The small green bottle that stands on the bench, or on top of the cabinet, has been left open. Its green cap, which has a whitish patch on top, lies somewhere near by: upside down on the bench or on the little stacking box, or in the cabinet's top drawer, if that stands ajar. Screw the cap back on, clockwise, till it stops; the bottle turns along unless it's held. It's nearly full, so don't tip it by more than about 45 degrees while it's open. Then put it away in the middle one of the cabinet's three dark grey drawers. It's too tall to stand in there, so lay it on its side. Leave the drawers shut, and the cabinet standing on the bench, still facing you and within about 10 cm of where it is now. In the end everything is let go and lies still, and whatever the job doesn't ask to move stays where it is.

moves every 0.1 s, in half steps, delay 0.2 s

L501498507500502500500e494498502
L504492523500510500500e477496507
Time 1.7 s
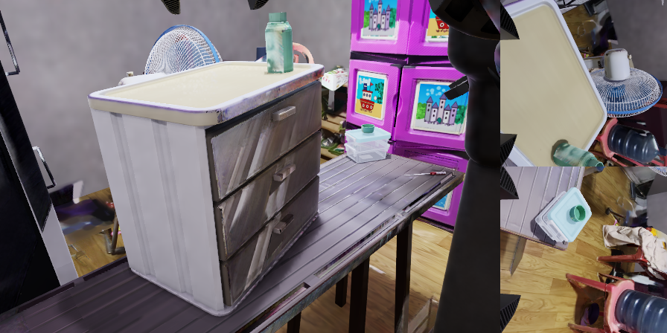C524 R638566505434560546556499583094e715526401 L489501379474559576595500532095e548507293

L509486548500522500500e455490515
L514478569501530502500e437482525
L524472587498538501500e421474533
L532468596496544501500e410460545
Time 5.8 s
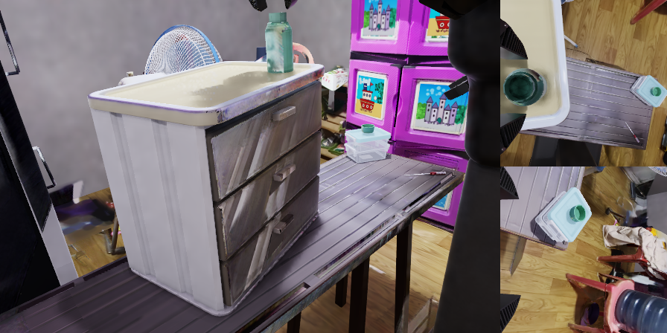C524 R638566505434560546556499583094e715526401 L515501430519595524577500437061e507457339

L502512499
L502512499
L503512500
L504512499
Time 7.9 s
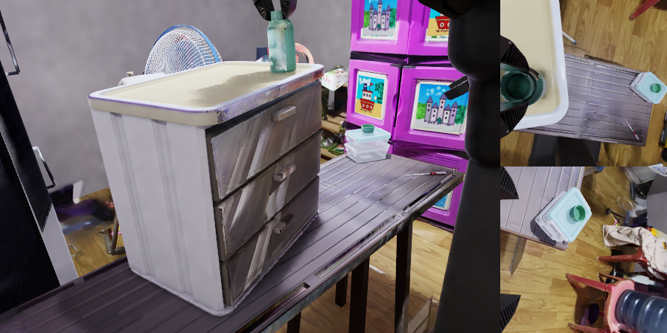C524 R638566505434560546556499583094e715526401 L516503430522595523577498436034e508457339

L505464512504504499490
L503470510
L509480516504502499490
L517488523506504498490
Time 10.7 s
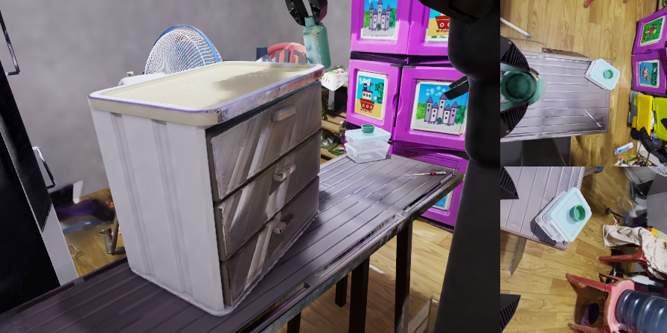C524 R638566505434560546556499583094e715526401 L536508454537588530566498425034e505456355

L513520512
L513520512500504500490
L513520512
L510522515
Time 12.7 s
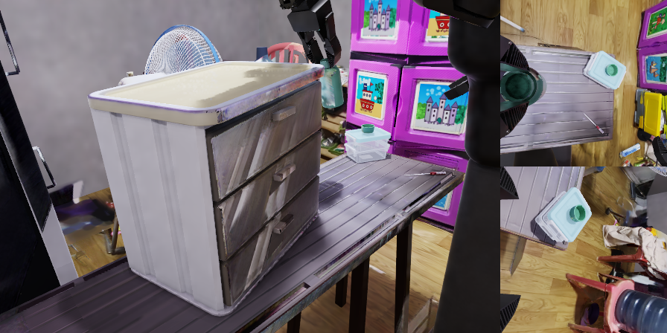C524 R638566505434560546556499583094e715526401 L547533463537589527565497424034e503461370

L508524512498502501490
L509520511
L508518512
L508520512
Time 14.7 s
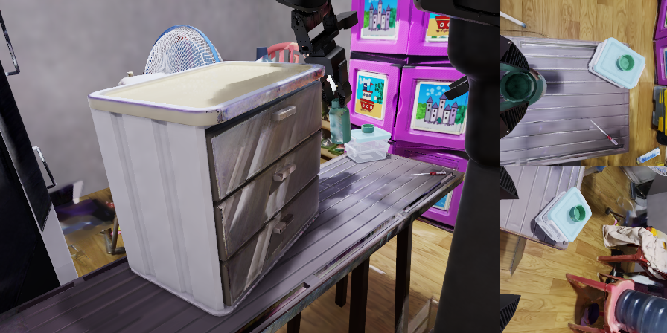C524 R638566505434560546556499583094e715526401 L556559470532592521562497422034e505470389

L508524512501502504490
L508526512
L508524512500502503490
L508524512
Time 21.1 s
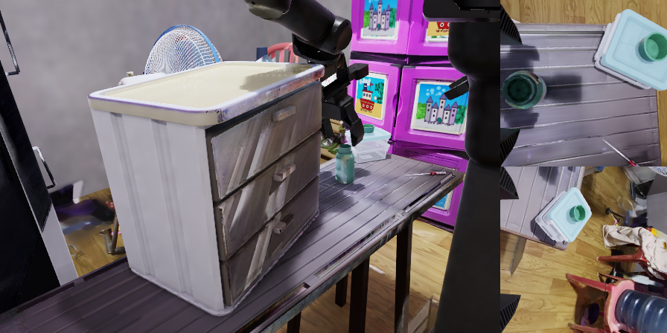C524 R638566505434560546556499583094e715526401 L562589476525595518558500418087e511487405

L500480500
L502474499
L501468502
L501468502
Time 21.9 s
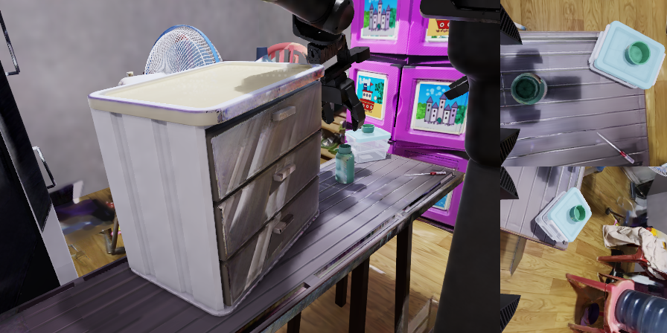C524 R638566505434560546556499583094e715526401 L562579476525595518558500418087e510481403

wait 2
L502502493500504503500e500500500
L503512476503514510500e497502497
L509522455508530519500e494504490
L518528435512542524500e490506485
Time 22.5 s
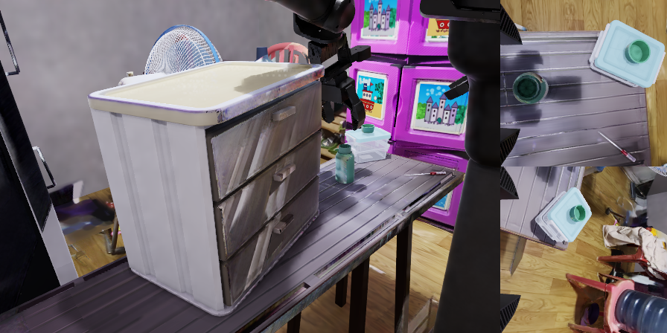C524 R638566505434560546556499583094e715526401 L562579475524595518555502417087e510480403

L533522427517550523500e487506482
L547512426518552518500e489508481
L558500429520550514500e489508481
L562490437521546509500e490508482
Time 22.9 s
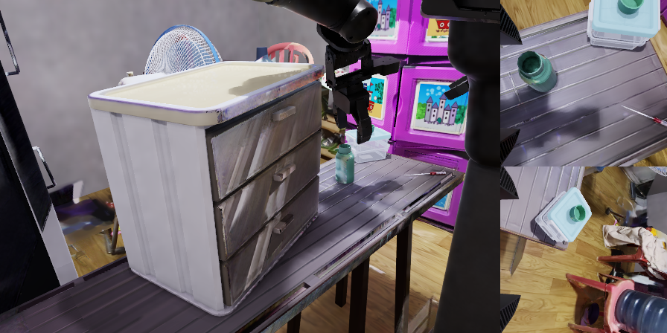C524 R638566505434560546556499583094e715526401 L566583464514596524526520405087e508481400

L557486449518536503500e493506485
L537490466511520501500e495504491
L515496484503508500500e499502498
L505500496
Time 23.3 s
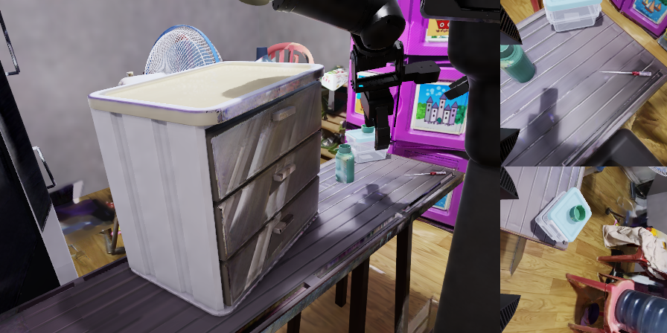C524 R638566505434560546556499583094e715526401 L576580453516593534496535406087e506482396

hold
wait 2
L500502500502500499500e498504494
L500506497505496493500e491510484
L502512493505492485500e484516466
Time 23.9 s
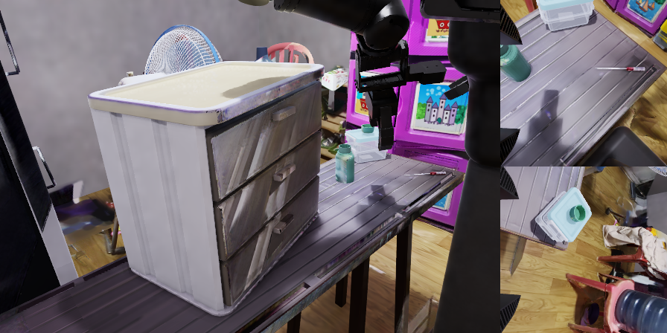C524 R638566505434560546556499583094e715526401 L578580452517592534494535407087e506483395

L501518486506488479500e477522449
L497518484512484474500e473530431
L499518477514478467500e473534413
L498514470513470463500e475538400
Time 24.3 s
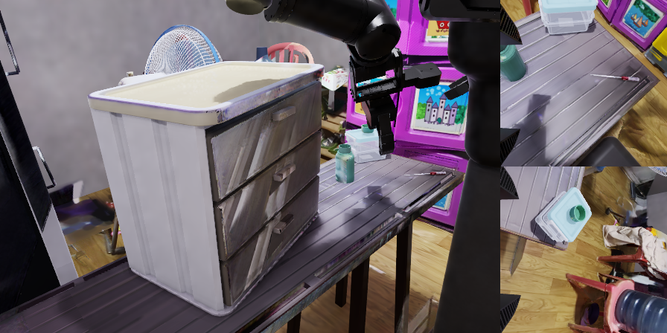C524 R638566505434560546556499583094e715526401 L578582452525587541505542409087e502486387

L496506467516464460500e483540388
L490494464521458456500e493538375
L481486459521448453500e505534364
L465476453519440455500e518530361
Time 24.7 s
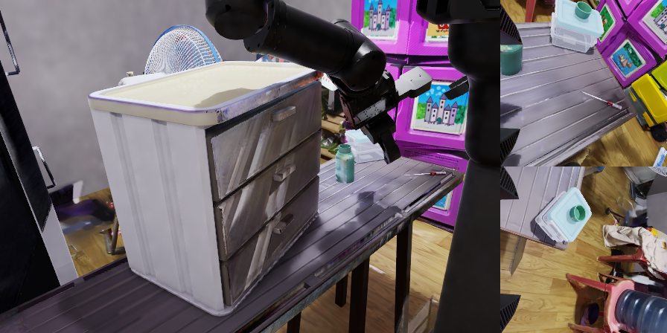C524 R638566505434560546556499583094e715526401 L577582448536571560538548421087e498493366

L453466448521434456500e533522356
L437460441520426459500e548516359
L422462427517420459500e560506364
L412462415516416463500e573496372
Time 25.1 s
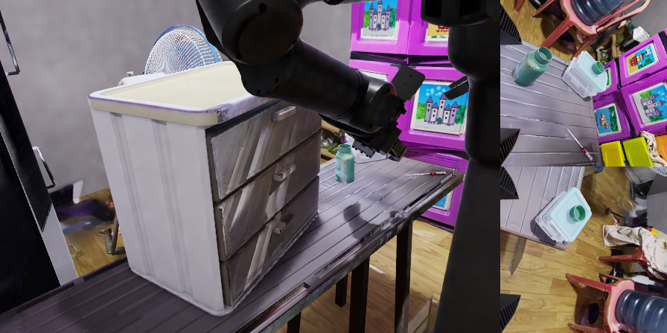C524 R638566505434560546556499583094e715526401 L567575440521548585582540458087e503498337

L404466400514414467500e582488383
L407470385511416470500e585480396
L415476375506418474500e593476405
L424478373506420479500e588474422
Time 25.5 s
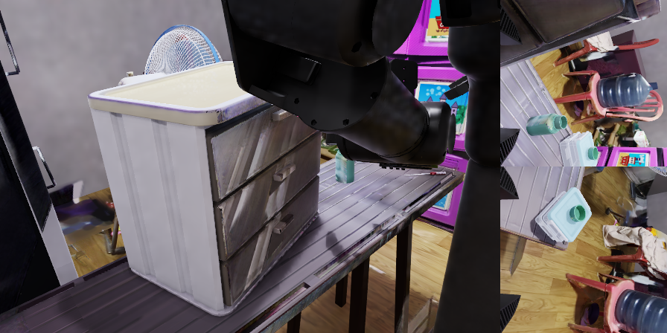C524 R638566505434560546556499583094e715526401 L547566422475536590596518520087e517498312

L442482376503428482500e578474441
L457488384503438485500e569472454
L472490403501450489500e558476466
L485494426499464493500e543480476
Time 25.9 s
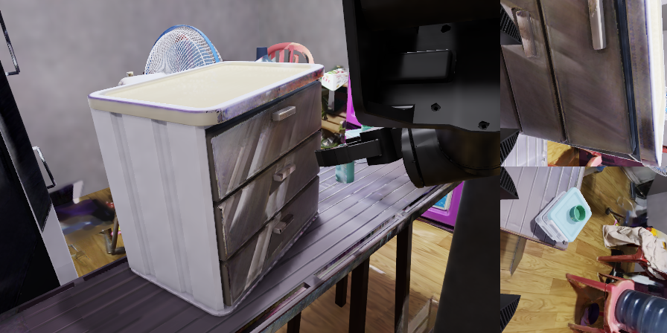C524 R638566505434560546556499583094e715526401 L531561396435539565572503570087e534493297

L493494458500480494500e526486488
L500498484500492497500e509492495
hold
hold
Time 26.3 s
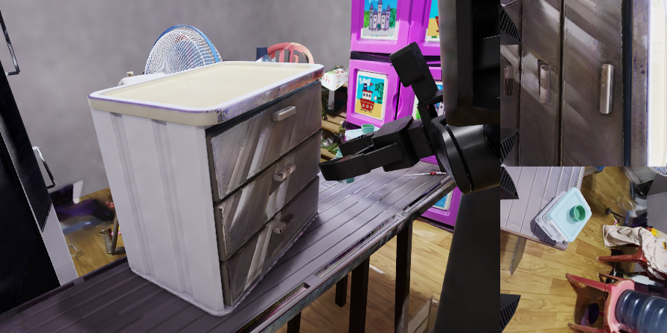C524 R638566505434560546556499583094e715526401 L528560383424542549555500584087e542489292

hold
hold
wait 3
R501500520496486495468
R501500541491472489468
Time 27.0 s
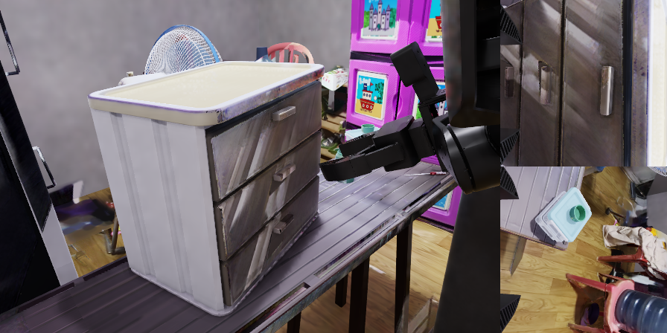C524 R638566505434560546556499583094e716526404 L528560383424542549554500584087e543489292

R505494561495468485472
R504492560495468485486e544476641
R501494554491468484500e536464640
R500494555493470482500
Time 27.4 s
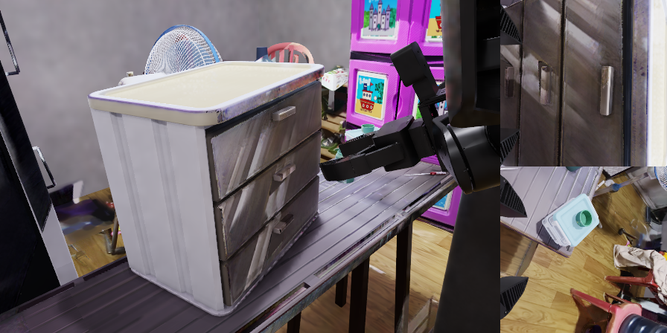C524 R638566512431567528538500592064e723526424 L528560383424542549554500584087e543489292

R492492552494472481500
R486494546492472478500
R476494539492472475500
R470496536494476474500
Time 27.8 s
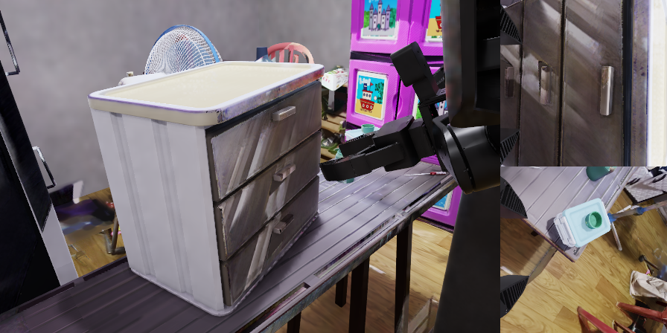C524 R637565522437577509517502599063e726517452 L528560383424542549554500584087e543489292

R457498524495476473500
R449502514498476470500
R440508504504478473500
R438514495506480476500
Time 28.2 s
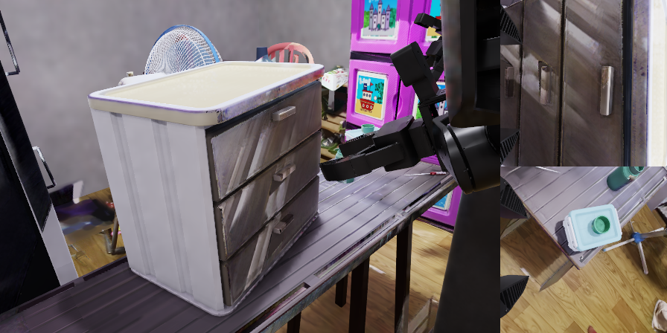C524 R629565527453588494499506600063e719501478 L528560383424542549554500584087e543489292

R454514492504486480500
R458516491506490482500
R448524482506490479500
R439522478509488479500
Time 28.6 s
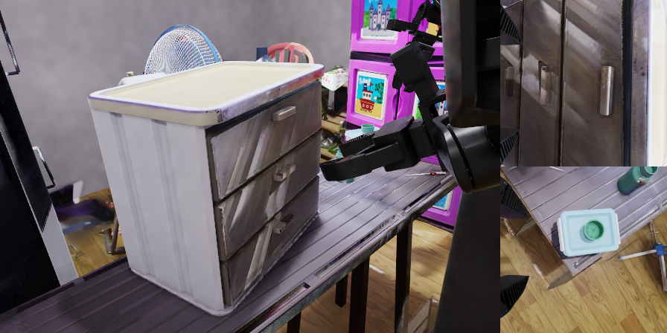C524 R617567526467594493487503599063e704478496 L528560383424542549554500584087e543489292

R463514487504492489500
R464516483502498487500
R451520479504500483500
R441518474506494482500
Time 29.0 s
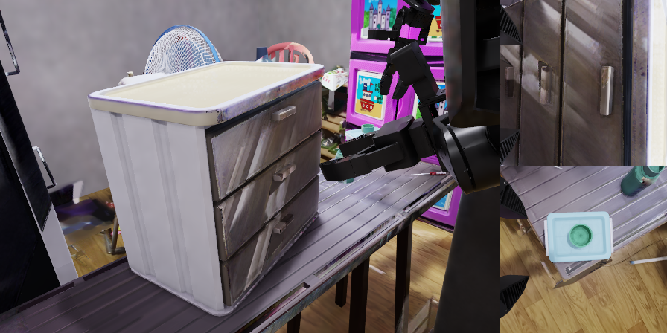C524 R607570522479598495482501598063e684467504 L528560383424542549554500584087e543489292

R466514485504498489500
R470512486502500490500
R471512488502502490500
R468508488502500490500
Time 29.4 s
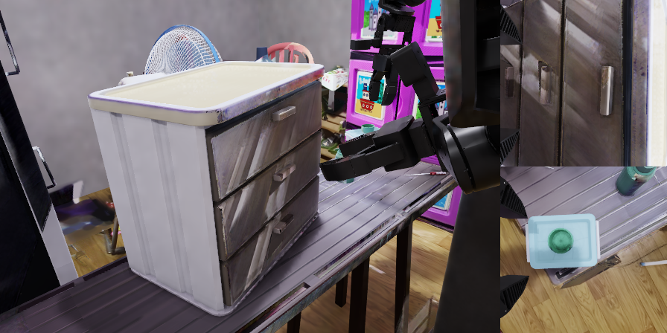C524 R598573518489599498481500598063e667464507 L528560383424542549554500584087e543489292

R478508490501500492500
R481508493500500494500
R486506493502500496500
R488504495502500496500
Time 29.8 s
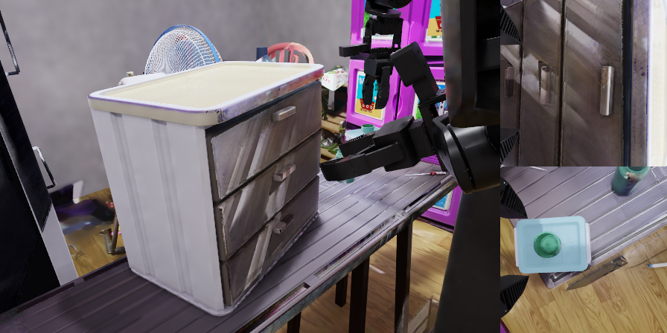C524 R593575515495600498482501598063e656463507 L528560383424542549554500584087e543489292

R489504496
R490504498500500497500
R492504497
R490502495500500497500
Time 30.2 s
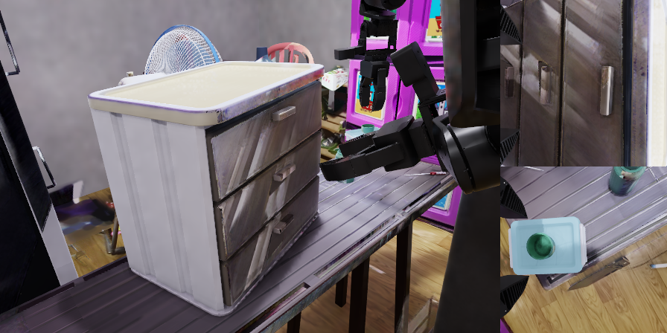C524 R590576514498600499482500598063e651464507 L528560383424542549554500584087e543489292

R493504495
R495502497
hold
hold
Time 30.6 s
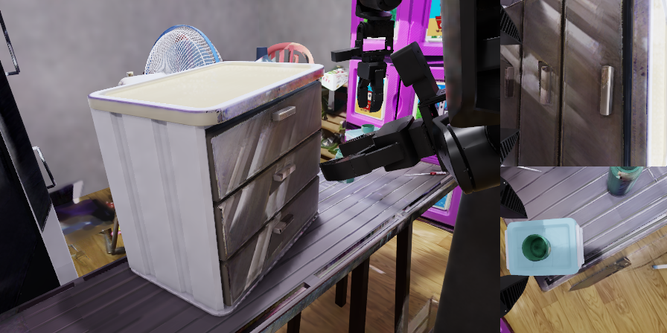C524 R589576514499600499482500598063e648464506 L528560383424542549554500584087e543490292

hold
R501510502 L491506505
R501518502 L481512511
R504522502 L478514514500502500500
R504522502502500499500 L478514514e507506496
R505524503 L476514512501502502500e510508497
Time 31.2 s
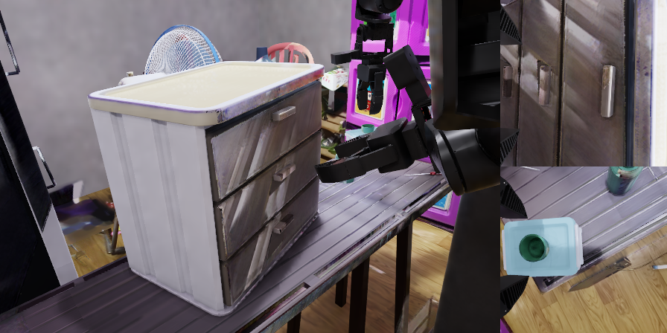C524 R589579514499600499482501598063e648465507 L526562384424543549554500584087e542491293

R506522500 L474514509
R504518502 L481510508
R501516502 L483508511
R503516503 L482510510
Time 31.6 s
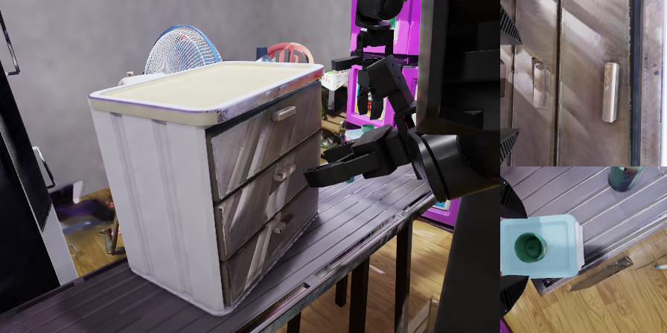C524 R589583514500600500482500598063e647468507 L522564387425542550555499583087e541493293

R504516502 L482508510500502500500
R503514500 L484508509
R501512502 L487508506
R501512502 L487506506
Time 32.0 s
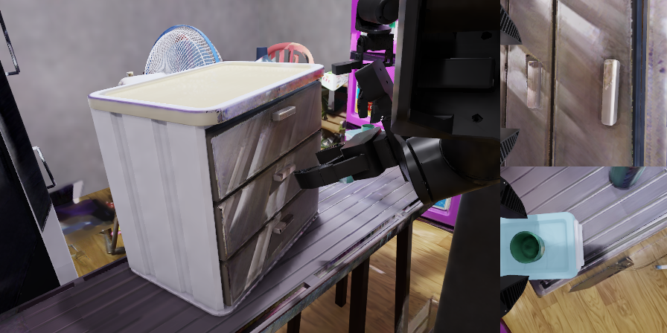C524 R590586514500600500482500598063e646469508 L519566389425542551556499583087e540495294

R501510502 L487506506
R503510500 L488506505
R501508502 L493504504
R501508502 L493504504
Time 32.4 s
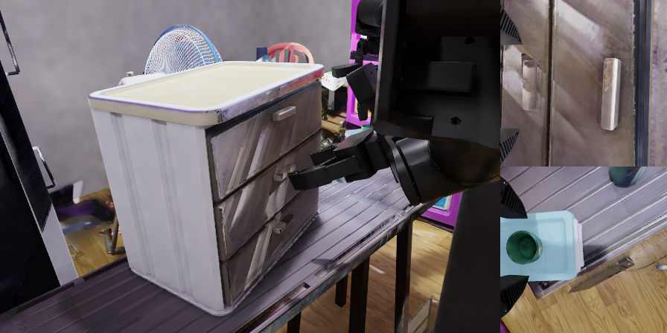C524 R590588514500600500482500598063e646471508 L516567390425543551556499583087e538496295

R501506502 L493504504
R501508502 L491504502
R501508502 L490504503
R501508502 L491504505
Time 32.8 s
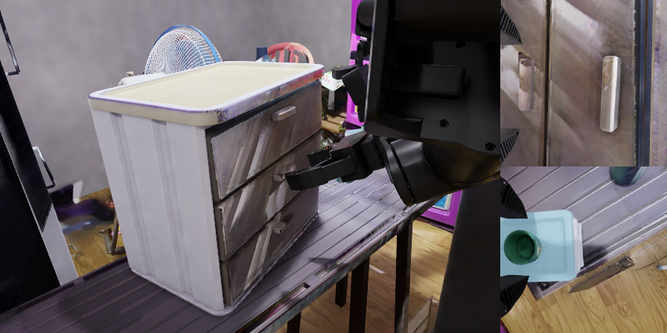C524 R590589514500600500482500598063e646471508 L515568391425542551556499583087e537496296

R501508502 L491502505
R501508502 L491504502
R501508502 L491504502
R501508502 L491504505
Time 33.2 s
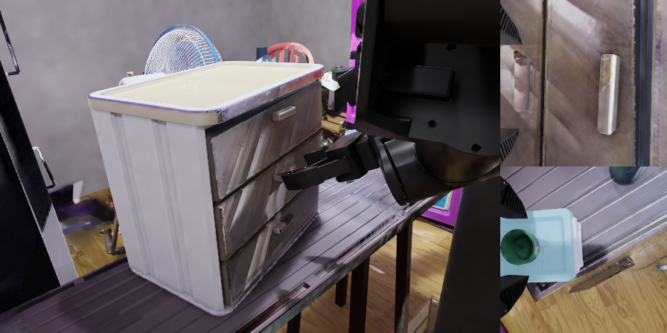C524 R590590514500600500482500598063e645472508 L514568392425542551556499583087e536497296

R501508502 L491502505
R500508500 L491502502
R500504500500500500466 L493502501498502501460
R501502502500500500466 L497504500498502501460
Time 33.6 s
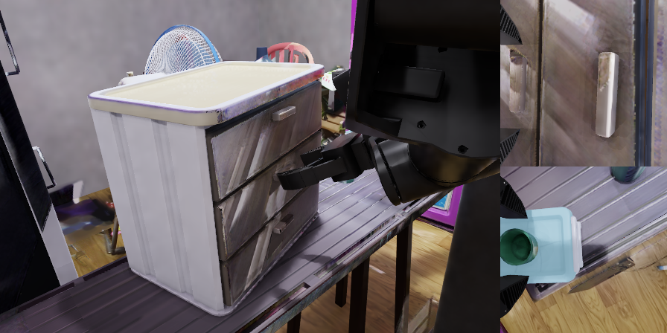C524 R590591514500600500482500598063e645473508 L512568393425542551556499583087e535497297

R501500502500500500474 L500504497500500500463
R501500502500500500490 L499502498500500500479
R501500502500500500491 L500502500500500500483
R501500502500500500491 L500502500500500500483
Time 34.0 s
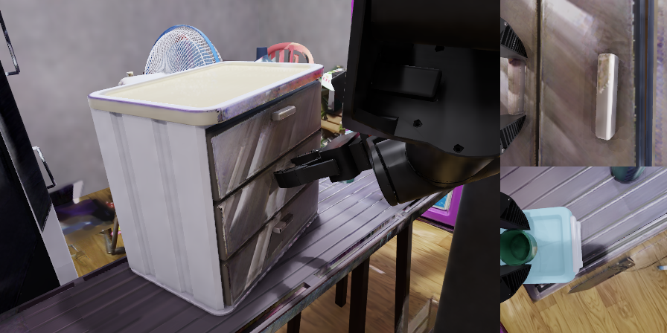C524 R590592514500600500482500598038e645473508 L512568393425542551556500583063e535497297

L500502500500500500483
hold
hold
hold
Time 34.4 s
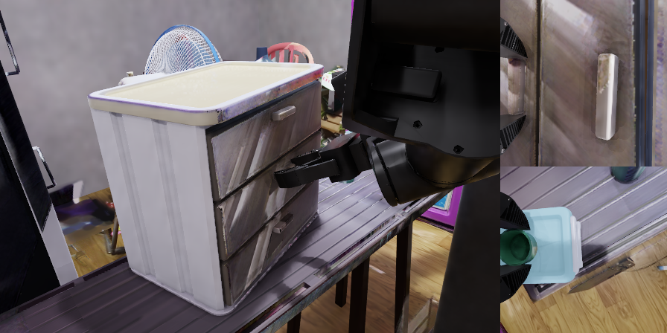C524 R590592514500600500482500598038e645473508 L512568393425542551556500583063e535497297

hold
R500488500 L508502494
R500476500 L517502489
R497470497 L521502485
R495470497 L520502486
R493470498 L523502483
R493472501 L526502481
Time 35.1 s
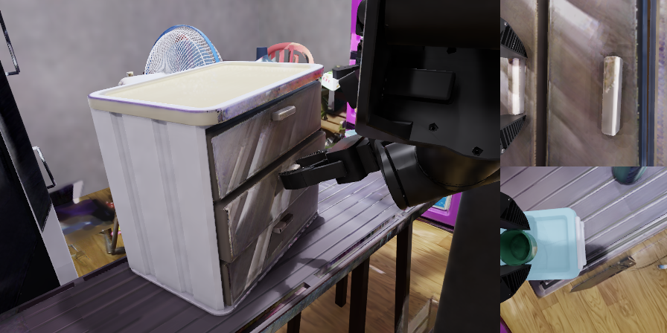C524 R591588515500600500482500598038e646471508 L514568391425542551556500583063e537497296

R491472502 L526502481
R491472502 L526502481
R491472502 L526502481
R491472502 L526502481
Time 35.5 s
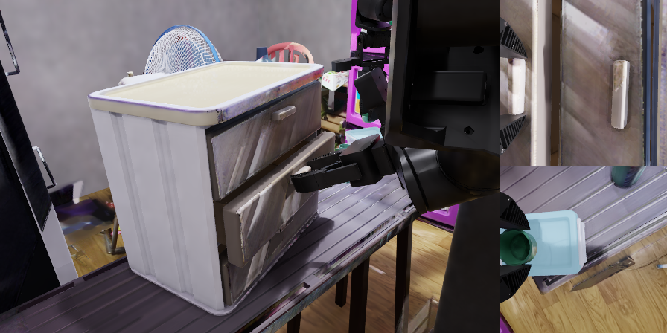C524 R590583515500600500482500598038e647468507 L519568388425542551556500583063e539496294

R494482500 L517502489
R493480501 L517502489
R494476502 L523502483
R488470505 L526502481
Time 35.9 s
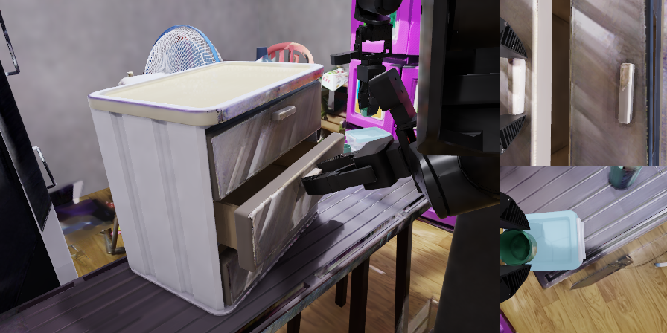C524 R589578516500600500482500598038e648465507 L523568386425542551556500583063e542496293

R490470506 L526502481
R488470508 L526502481e529492488
R490470506 L526502481e531492487
R490476503 L521502485
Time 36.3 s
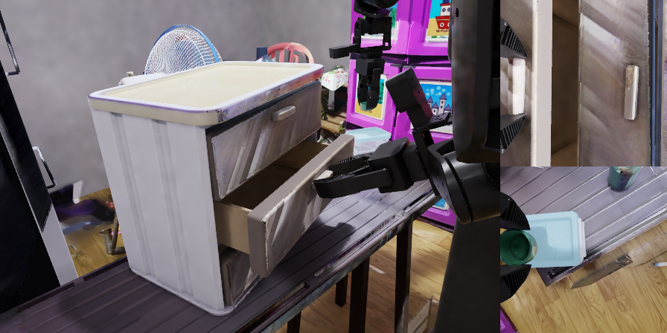C524 R588573517500600500482500598038e648463506 L528568382425542551556500583063e546495291

R490476503 L521502485
R490472503 L524502482
R490468506 L526502481
R490470506 L526502481
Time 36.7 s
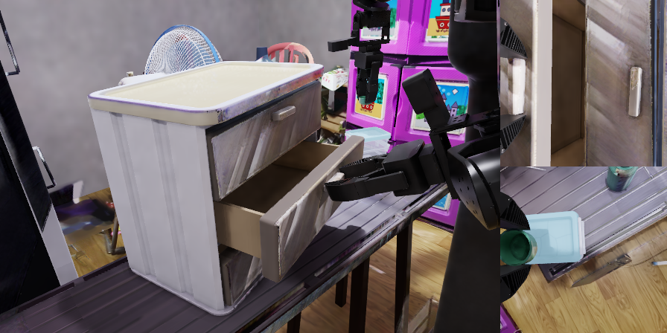C524 R587569518500600500482501598038e648461505 L532568379425541551556500583063e550494290

R490472506 L526502481
R488474505 L524502482
R490476503 L521504485
R493484501 L514504488
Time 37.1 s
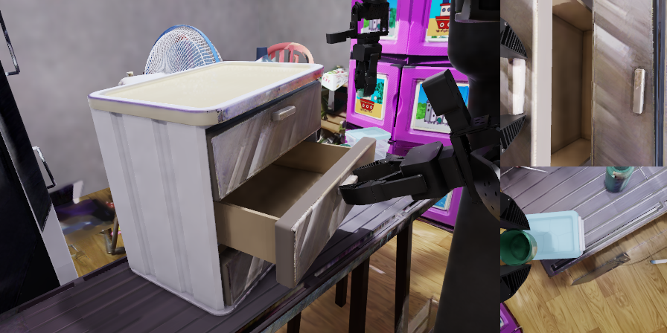C524 R586563519500600500482500598038e648458504 L537568376425541551556500583063e554493289

R494484502 L512502490
R494482502 L515502487
R491482502 L518502487
R491484502 L514504488
